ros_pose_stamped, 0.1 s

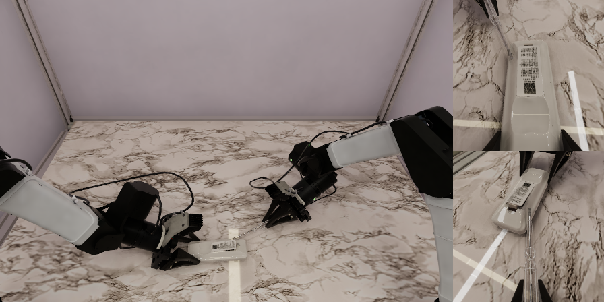R 274 -102 28, -37 77 -53, 90 43 0, 13. L 205 74 14, 5 -82 -57, -100 -6 0, 51. Camera -167 13 628, 76 -2 -64, -1 -100 1
right_pose: {position: {x: 0.2738, y: -0.1023, z: 0.0283}, orientation: {x: -0.465, y: -0.740, z: -0.260, w: 0.411}}
right_gripper: {position: 0.0126}
left_pose: {position: {x: 0.2048, y: 0.0741, z: 0.0141}, orientation: {x: 0.646, y: -0.608, z: 0.337, w: 0.316}}
left_gripper: {position: 0.0508}

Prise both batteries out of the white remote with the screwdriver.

right_pose: {position: {x: 0.2613, y: -0.0835, z: 0.0448}, orientation: {x: -0.463, y: -0.742, z: -0.254, w: 0.412}}
right_gripper: {position: 0.0000}
left_pose: {position: {x: 0.2046, y: 0.0740, z: 0.0142}, orientation: {x: 0.645, y: -0.608, z: 0.337, w: 0.316}}
left_gripper: {position: 0.0104}
